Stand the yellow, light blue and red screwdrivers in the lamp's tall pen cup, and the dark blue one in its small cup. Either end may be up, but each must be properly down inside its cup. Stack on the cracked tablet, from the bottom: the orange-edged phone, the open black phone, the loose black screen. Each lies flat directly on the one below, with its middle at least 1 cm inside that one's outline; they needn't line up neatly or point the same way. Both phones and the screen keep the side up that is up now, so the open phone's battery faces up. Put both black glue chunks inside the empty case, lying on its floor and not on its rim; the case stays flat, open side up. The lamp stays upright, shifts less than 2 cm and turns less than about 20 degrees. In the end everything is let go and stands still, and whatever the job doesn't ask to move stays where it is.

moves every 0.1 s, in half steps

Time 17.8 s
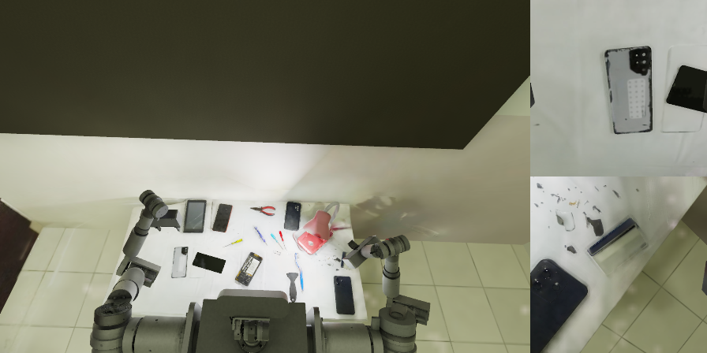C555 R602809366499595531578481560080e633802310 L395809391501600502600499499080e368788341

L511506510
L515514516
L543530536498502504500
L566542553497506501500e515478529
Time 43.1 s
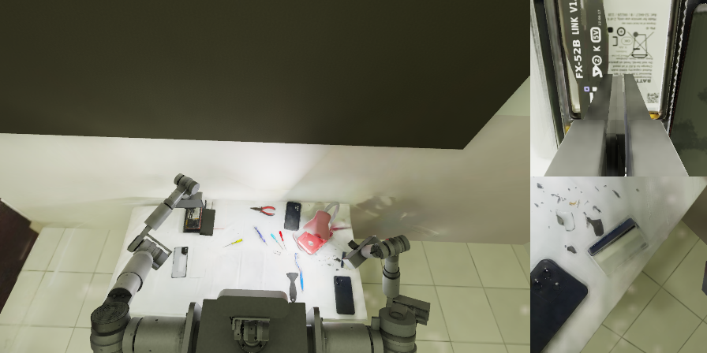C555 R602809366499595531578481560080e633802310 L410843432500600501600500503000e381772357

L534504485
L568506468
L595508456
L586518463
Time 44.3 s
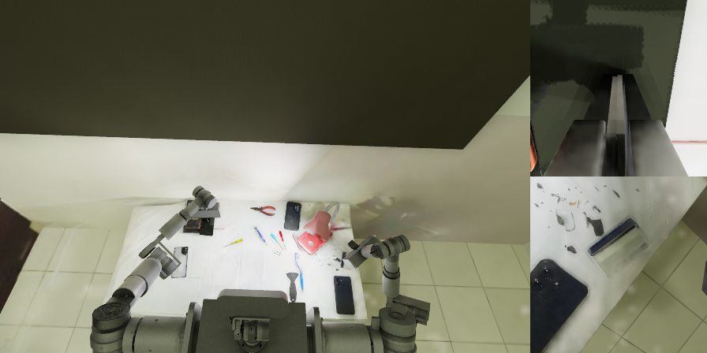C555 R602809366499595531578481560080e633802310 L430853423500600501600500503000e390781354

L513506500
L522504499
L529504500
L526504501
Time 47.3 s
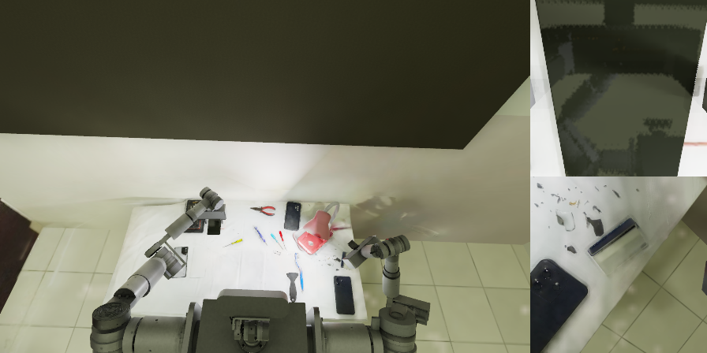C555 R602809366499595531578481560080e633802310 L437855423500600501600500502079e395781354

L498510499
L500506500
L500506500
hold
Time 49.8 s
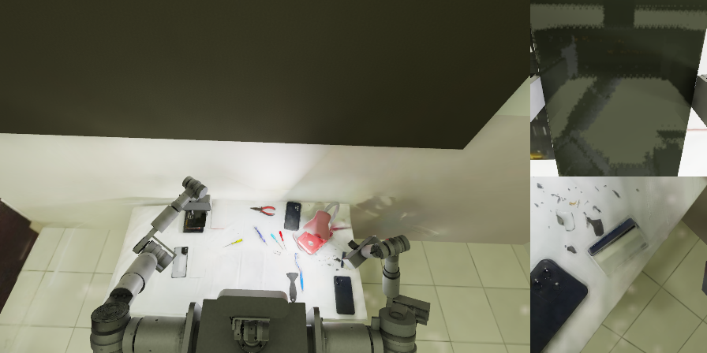C555 R602809366499595531578481560080e633802310 L417843429500600500600500501069e384774357

L430506522500496500490
L461516513
L487526505
L500520500
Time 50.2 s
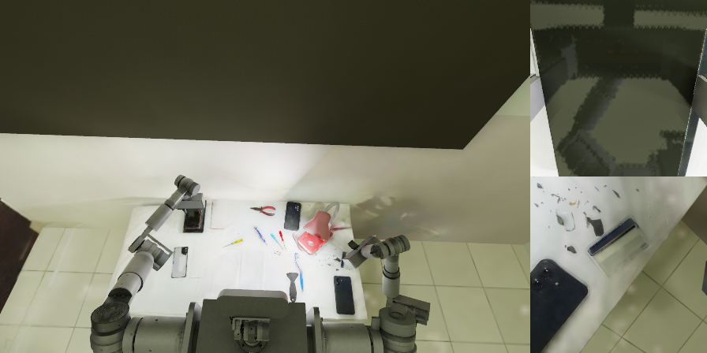C555 R602809366499595531578481560080e633802310 L409846432500600501600500504069e381773357

L500510500
L500508500
L500506500
hold
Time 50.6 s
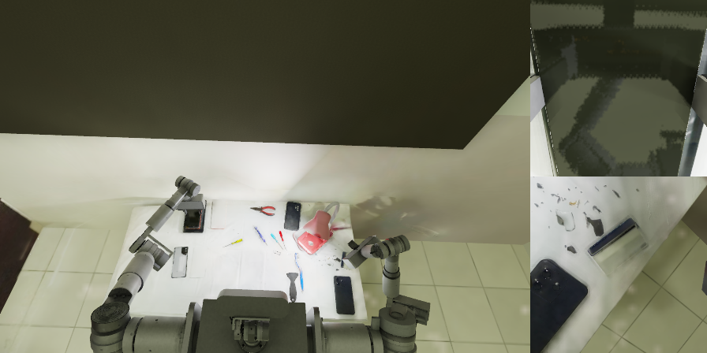C555 R602809366499595531578481560080e633802310 L409848432500600501600500504069e381773357

hold
hold
hold
L500500500500502500514
L500498500500502500512
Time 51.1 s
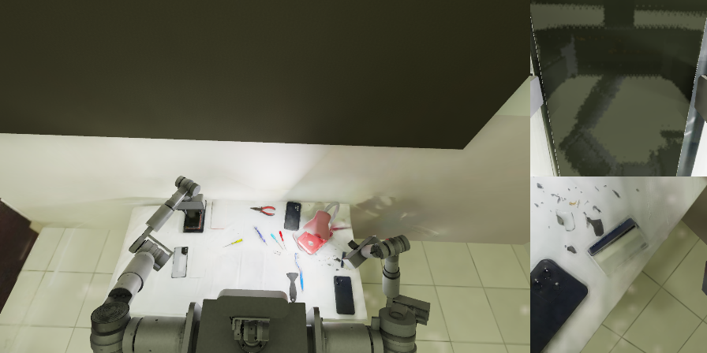C555 R602809366499595531578481560080e633802310 L409848432500600501600500503077e382773357

L500492500500500500508
L500486500
L500476500
L500466500
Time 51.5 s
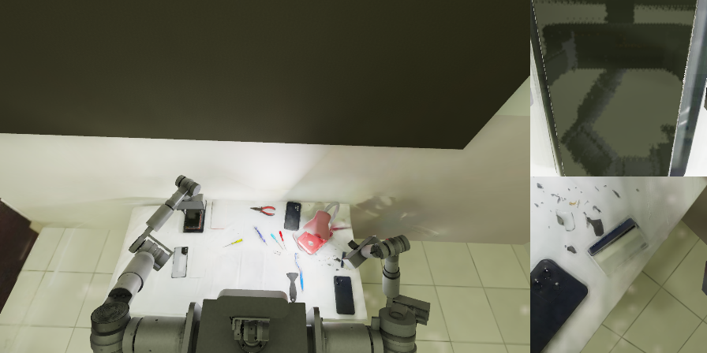C555 R602809366499595531578481560080e633802310 L410845431499600500600501502081e381773357

L499478502
L501494503
hold
hold
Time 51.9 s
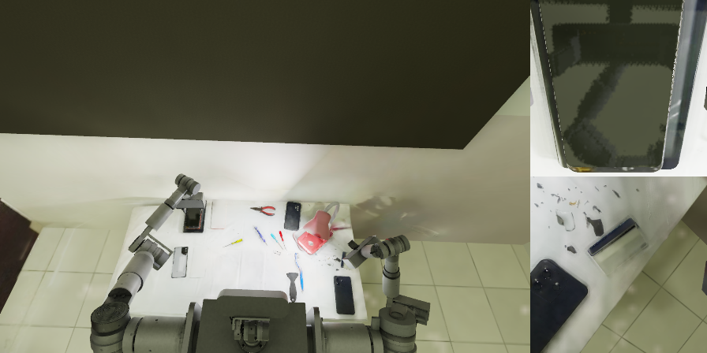C555 R602809366499595531578481560080e633802310 L410843432500600500600500502081e381772358

L501482498500502500460
L504464497501502498460
L548468478503524499474
L590480454502548501491
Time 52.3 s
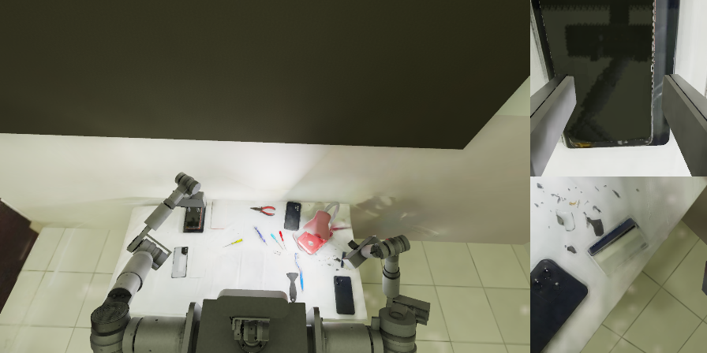C555 R602809366499595531578481560080e633802310 L415837429499600501600501491039e381773357

L616494437500560500500
L626498433498564499500
L629500432498566499500
L629500432501566498500
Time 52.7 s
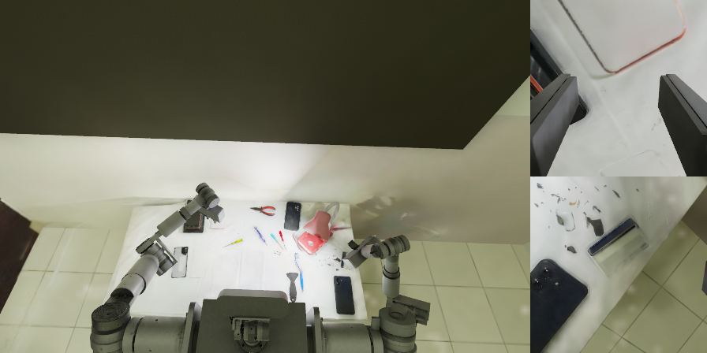C555 R602809366499595531578481560080e633802310 L440837415500600501584501446037e389777356

L630500430501566498500
L631498428500564500500
L624500432500562500500e582516490
L620504437500560500500e586518485
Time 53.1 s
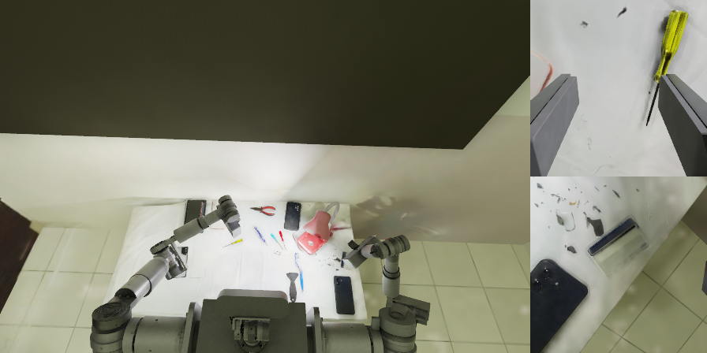C555 R602809366499595531578481560080e633802310 L466837401500600501551501414037e402779355

L579534458499536497500
L533556482499514497500
L502550492
L500530496e517526477
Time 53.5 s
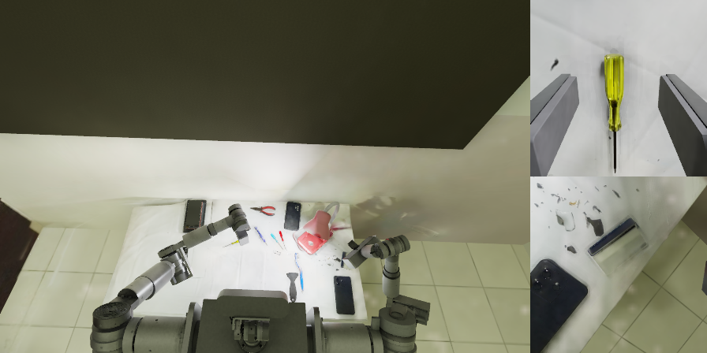C555 R602809366499595531578481560080e633802310 L473845397501600501540501408037e408783352

L501512498e517520482
L505506494
hold
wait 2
L501518498
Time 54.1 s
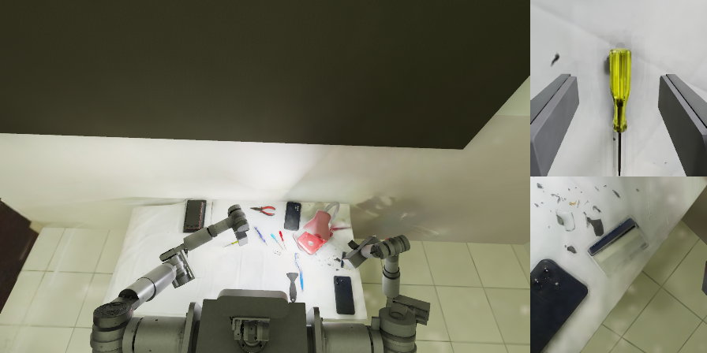C555 R602809366499595531578481560080e633802310 L473847397501600501540500409037e409785350

L503536499
L501540498
L501536498
L499524497e514516484
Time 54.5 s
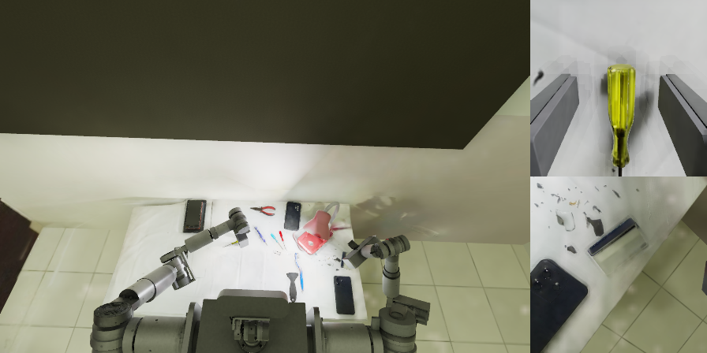C555 R602809366499595531578481560080e633802310 L473853398501600501540501408037e410787349

L499516497e514516484
L504510495
L501506498
hold
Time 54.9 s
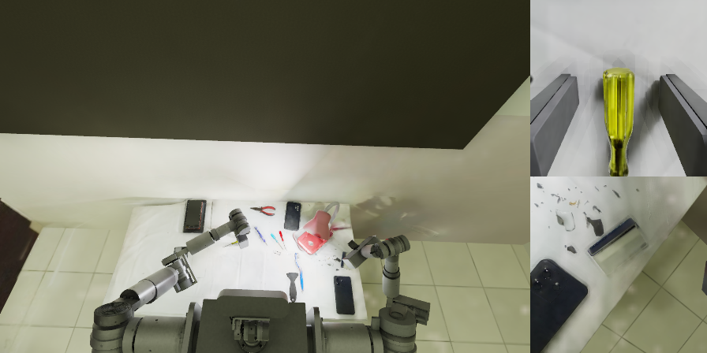C555 R602809366499595531578481560080e633802310 L473855397501600501540500408037e411789347

hold
hold
hold
L500500500499502502463
L500500500499502502463
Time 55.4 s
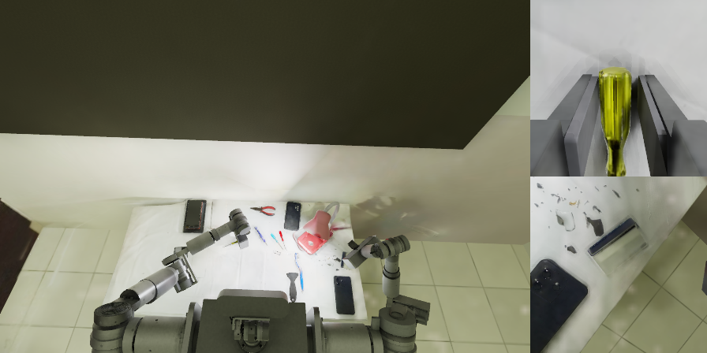C555 R602809366499595531578481560080e633802310 L474856397501600500540500408015e412789347

L502498501500500500482
L502498501502500501489
L501498498500500500489
L501500498500500500489
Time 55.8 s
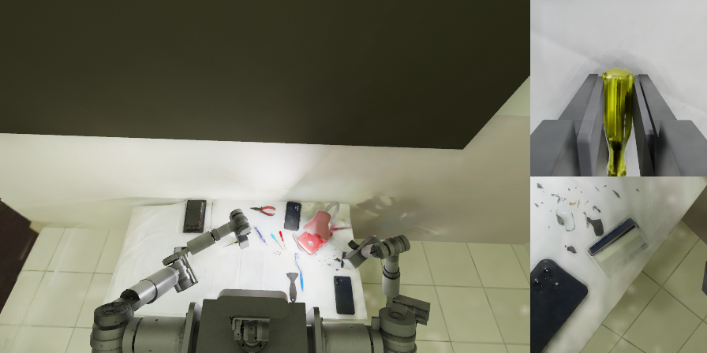C555 R602809366499595531578481560080e633802310 L474856397500600500539500408012e412789347

hold
hold
R488508503506502505460 L500482500
R478514505511506510460 L500466500
R452534504520512523473 L520444500503500479490
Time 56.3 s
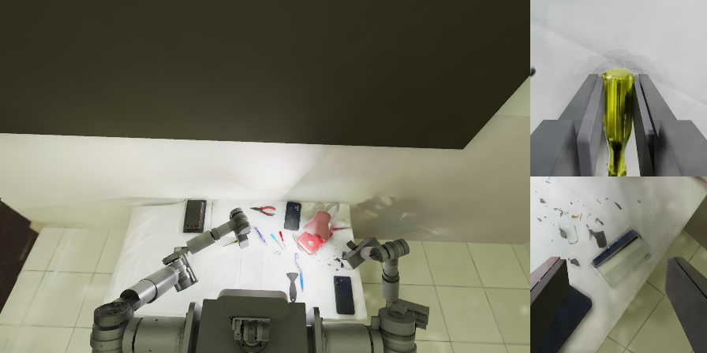C555 R598810368494592539581482555042e631805302 L475850396503600501539499408012e411789347

R430548509530516534489e483554357 L538430498507500461490
R411562502535518538495e469556307 L546438495509500447490
R403564503539518540500 L557448491509500438490
R383556500538510542500 L555454490508498435490
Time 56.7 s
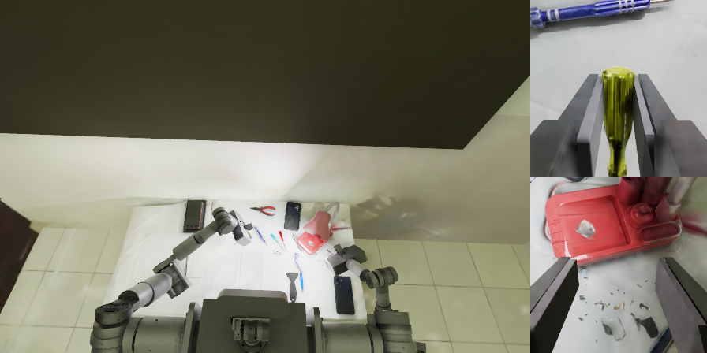C555 R579818374476570568591492540036e623815268 L487836396543590507536490407012e401797339

R370546499537504539500 L556454489510498436490
R363528505538496533500 L554454488509500438490
R362518506536490528500 L555454486507500437490
R364504512536488523500 L556456489508498435490
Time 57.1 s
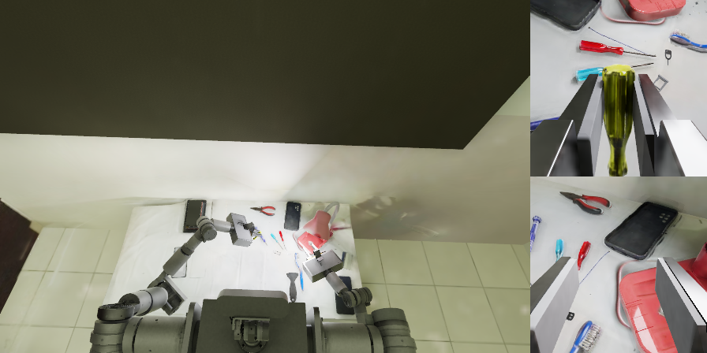C555 R551820377461538584591500542036e611815244 L500824394580558513528481406012e396808324

R364494516536486521500 L557456487506498435490
R374490519533484520500 L554456488505500436490
R384490521531486514500 L556456489507500437490
R420492516523490508500e509514557 L554460492506498441490
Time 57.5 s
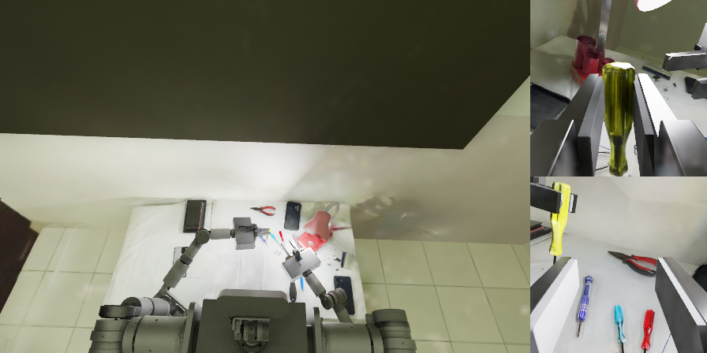C555 R527818381449512585586501551036e612817249 L512813392598514514517478404012e399814312

R447496509513492506500 L552462493503498446490e547508475
R477498507507496503500 L537472495501500461490e534500494
R492500503 L521486497499500478490
L509494500500500491490
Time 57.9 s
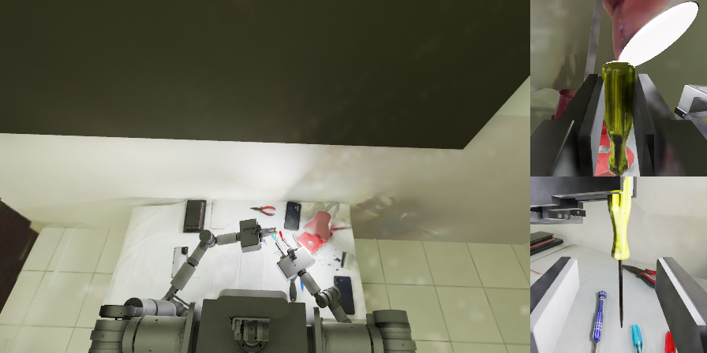C555 R522817382447507585585500553036e613818255 L518808391598489515512476404012e406815309

L504498500
hold
hold
hold
R495498511
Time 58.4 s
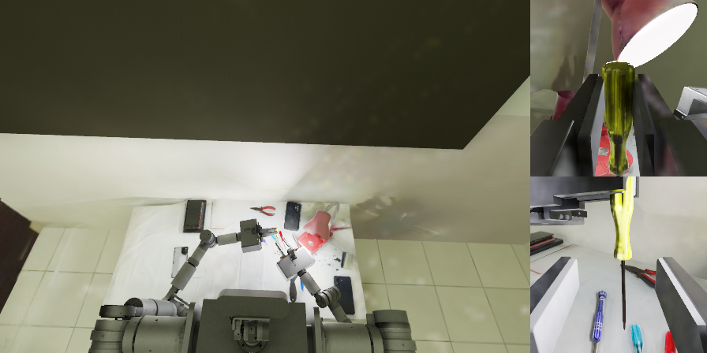C555 R522817382447507585585500553036e612818255 L519808391598489515512476404012e406815309

R491494524
R487494533
R480494539
R479496535
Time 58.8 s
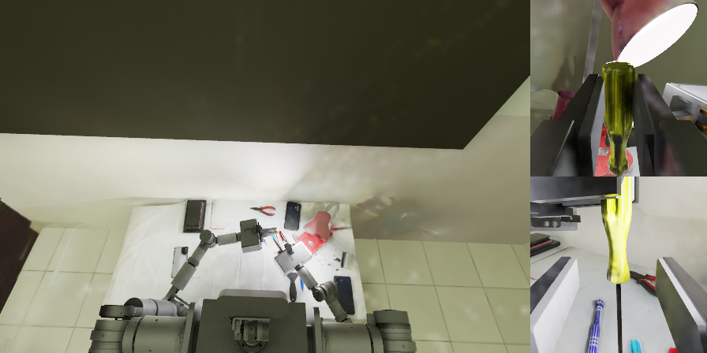C555 R519817388447507585585501553036e609819260 L519808391598489515512476404012e406815309

R483496527
R491498514
R497498505
hold
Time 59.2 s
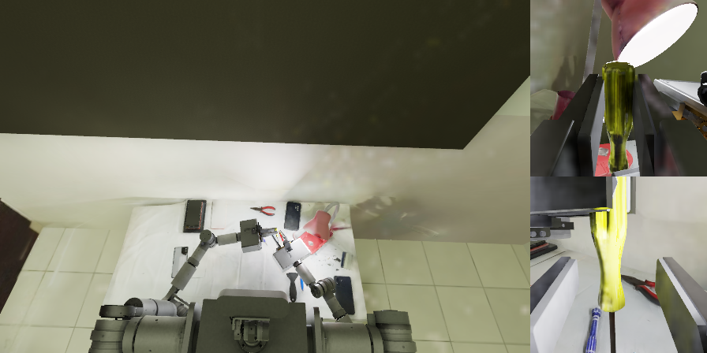C555 R518817391447506585585501553036e607820263 L519808391598489515512476404012e406815309

hold
R500500500500500500465
R498500499500500500465
R500500500500500500485
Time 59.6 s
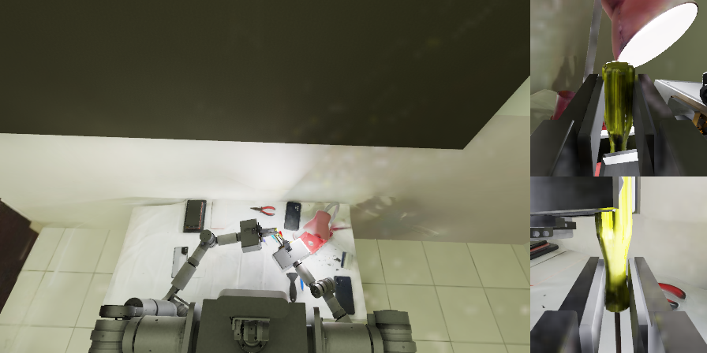C555 R517817391447506585585501553010e607820263 L519808391598489515512476404012e406815309

R500500500500500500491
R500498500500500500491
R500498500500500500491
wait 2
L500500500500500500521
L500498500500500500521
L500500500500500500511
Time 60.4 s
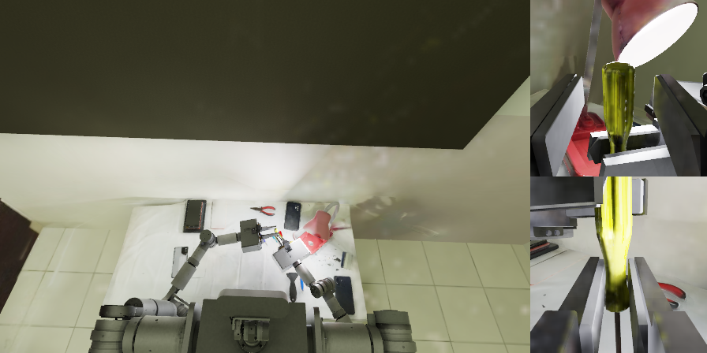C555 R517817391447507585585501553010e607820263 L519808391598489515512476404032e406815309

Le489500506
Le489500506
hold
hold
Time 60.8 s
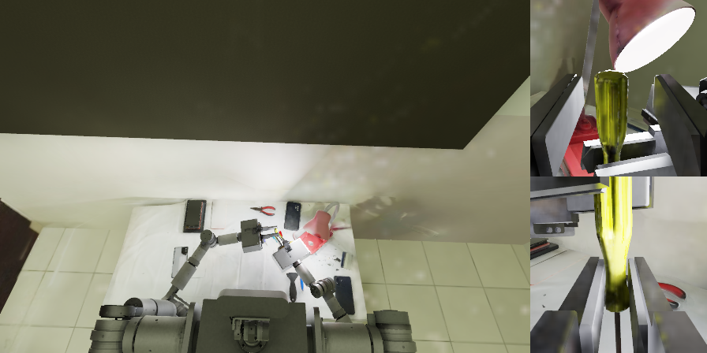C555 R517817391447507585585501553010e609820264 L519807391598488514511475404032e405815309

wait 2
R515504496504498502491 L486502498
R530510492505496503491 L470504497
R569524486513490506491 L435508494499498502500
R598530479517486510491 L404510493499494506500
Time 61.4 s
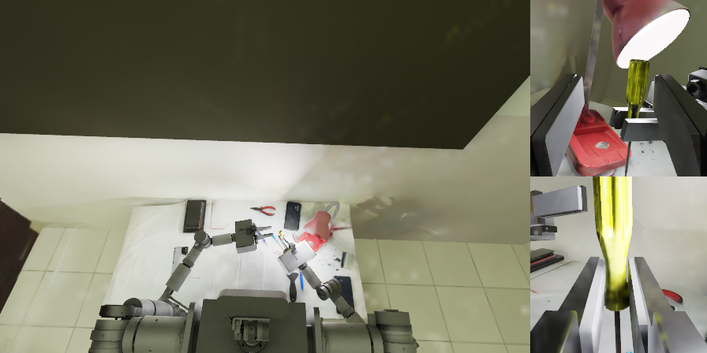C555 R525818388443496582582504557010e626815269 L510808390598489515512476404032e398815307

R627542480512488499491 L381512504499484522500e389508459
R634538477506492496491 L372508515499476535500
R637532476497500492491 L367504515500472542500
R638530474489504486491 L369504516501470545500
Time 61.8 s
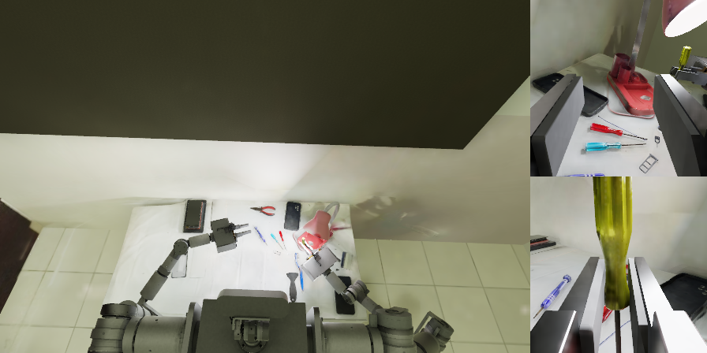C555 R552825384440497580580501560010e654799272 L483809395593514534537479409032e376815300

R637522471484508486491 L371500517501470545500
R640524470481510484491e573420437 L372496520499468544500
R629524470481510484491 L382494520499470539500
R621520473484510486491 L394492519501474536500
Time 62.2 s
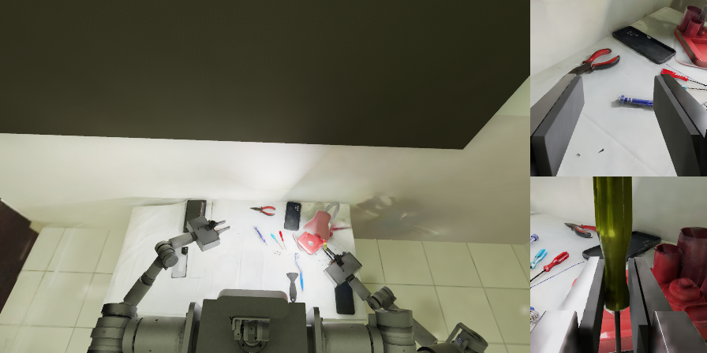C555 R578829378446513583584501555010e669784262 L459810400575539553561490421032e360809298

R584514480489506490491 L422500510501484531500e246274637
R554508488493504492491 L429508496502492529500e312292613
R524502496 L447510491501498521500e399368561
R508502497 L475506497503502512500
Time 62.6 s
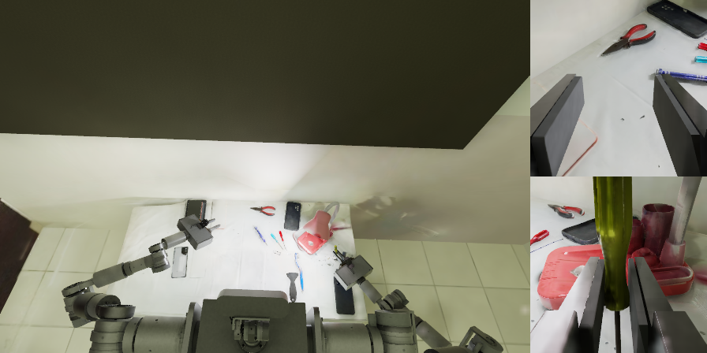C555 R588831376448519584585500553010e673777259 L448810401565549558567500425032e330780315

hold
hold
hold
hold
R495492515505500504491
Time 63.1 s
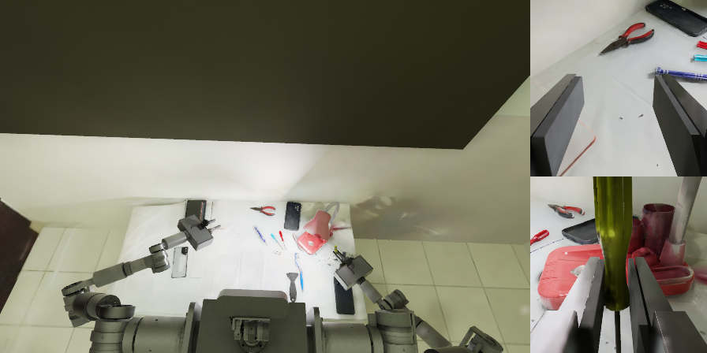C555 R588831376448518584585500553010e673778260 L448810400565550558566500425032e330780315

R492482532508498506491
R479462569518498513491
R470444601527500517491
R459448607527502513491
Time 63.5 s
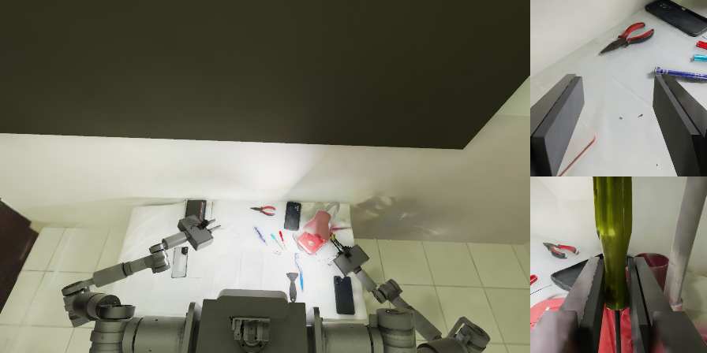C555 R584823390447502585585501553010e669785269 L448810400565550558566500425032e330780315

R451460601524502505491
R448470593520506500491
R450476587517508497491
R464488576509514495491
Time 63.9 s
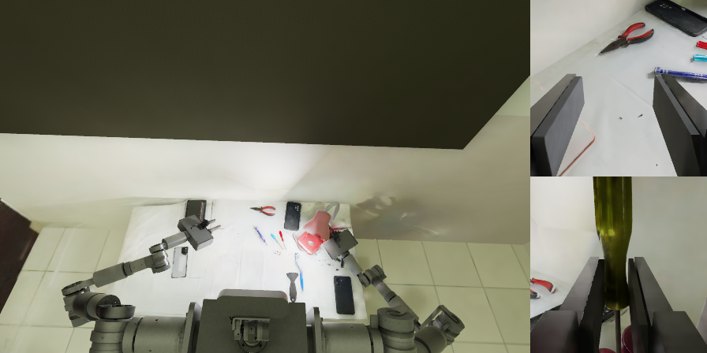C555 R575818409452491587587492548010e656797280 L448810400565550558566500425032e330780315

R477494573505518494491e424558517
R489506548497524501491
R496518527491530509491
R500528509489530515491
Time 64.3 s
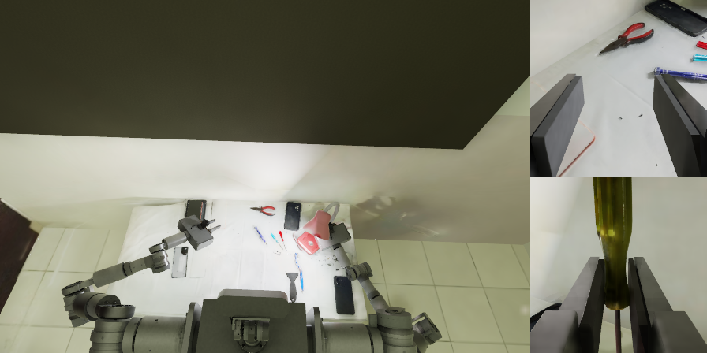C555 R574819419469493595595492531010e637810278 L448810400565550558566500425032e330780315

R504530502489528515491
R504532497489528515491
R503530499489530515491
R503530499488530516491
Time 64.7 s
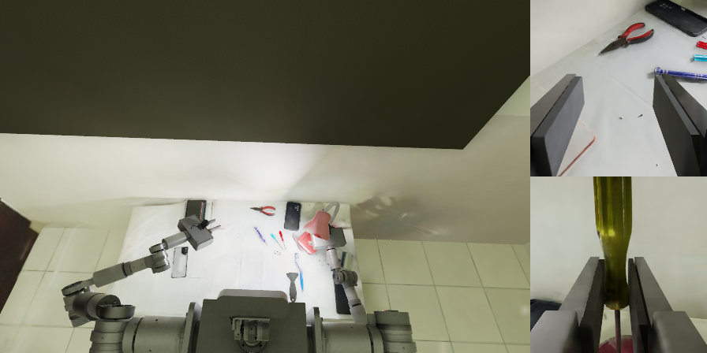C555 R577824420490498599599502510010e611819268 L448810400565550558566500425032e330780315

R503530499490530517491
R503526499491526514491
R500522500492520512491
R497510501495510506491
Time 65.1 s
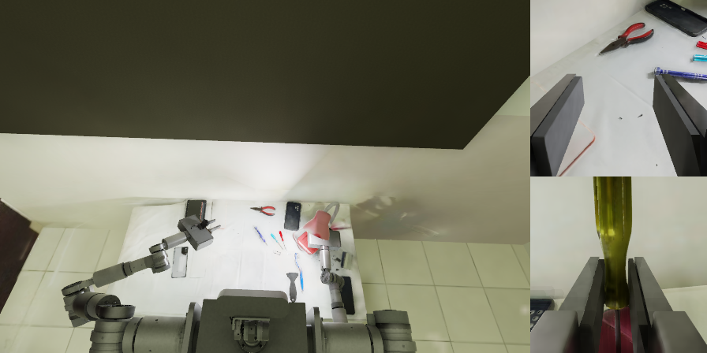C555 R578829420506504600599510493010e588820265 L448810400565550558566500425032e330780315

R496502500
hold
hold
hold
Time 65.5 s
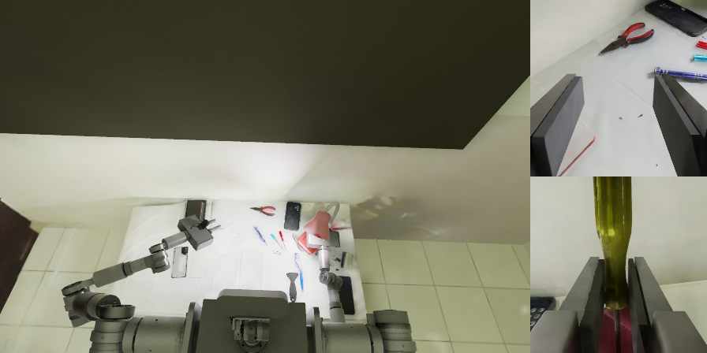C555 R577829420507505600599510493010e585820265 L448810400565550558566500425032e330780315

R500500500500500500514
R500500500500500500513
R500500500500500500505
hold
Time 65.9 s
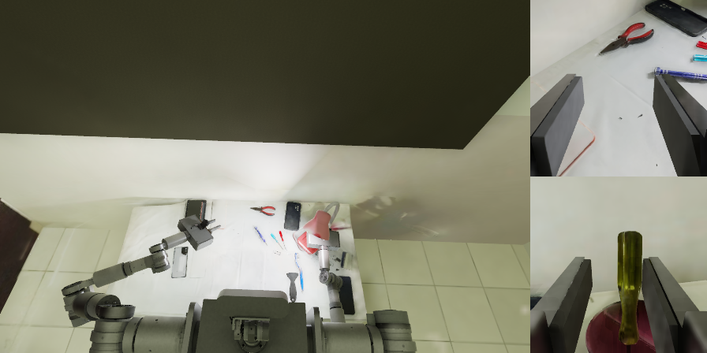C555 R577829420507505600599510493023e585820265 L448810400565550558566500425032e330780315

hold
hold
R499502493501492498500
R496504485500484496500
